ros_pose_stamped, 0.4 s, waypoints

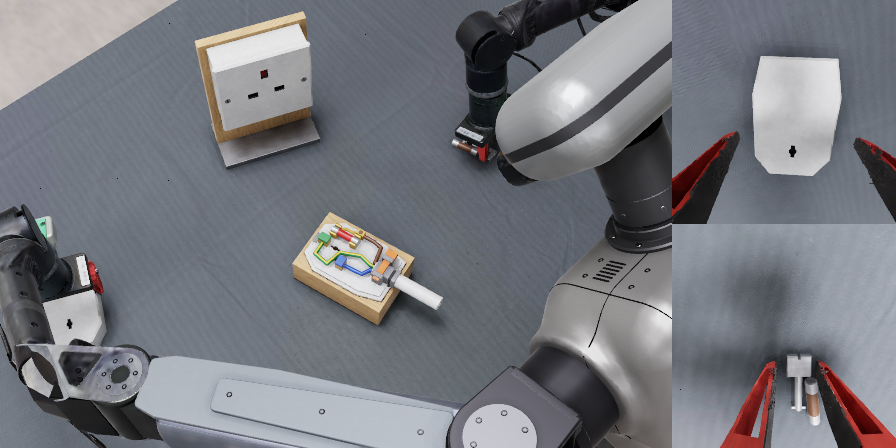R 367 -240 12, -20 -4 -98, -17 99 0, 31. L 583 417 61, 12 -6 -99, -43 -90 0, 98. Camera -28 461 1132, 36 -33 -87, -68 -73 0
right_pose: {position: {x: 0.3667, y: -0.2402, z: 0.0123}, orientation: {x: 0.083, y: -0.991, z: 0.010, w: 0.103}}
right_gripper: {position: 0.0308}
left_pose: {position: {x: 0.5834, y: 0.4167, z: 0.0609}, orientation: {x: 0.973, y: -0.222, z: 0.065, w: 0.014}}
left_gripper: {position: 0.0978}

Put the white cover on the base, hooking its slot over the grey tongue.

right_pose: {position: {x: 0.3646, y: -0.2417, z: 0.0121}, orientation: {x: 0.082, y: -0.991, z: 0.011, w: 0.102}}
right_gripper: {position: 0.0258}
left_pose: {position: {x: 0.5832, y: 0.4168, z: 0.0610}, orientation: {x: 0.973, y: -0.222, z: 0.065, w: 0.014}}
left_gripper: {position: 0.0987}
